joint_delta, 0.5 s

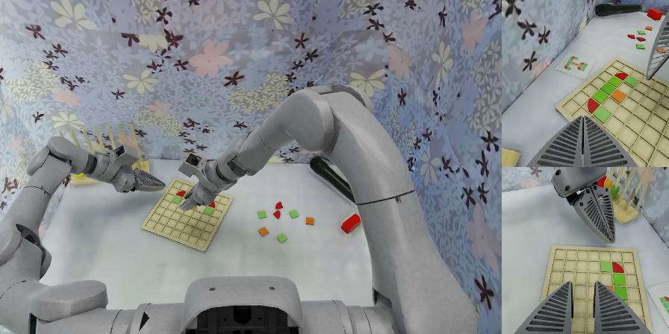R joints 56 15 -159 -95 137 6 16, 510 168 94, 19 52 -83, 94 -34 0, 32. L joints 28 53 42 -62 -20 8 -72, 605 262 53, 25 -65 -72, -94 -35 -1, 0. Camera -136 0 998, 66 -2 -75, -2 -100 2

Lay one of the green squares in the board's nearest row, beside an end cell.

R450385502566229482619502
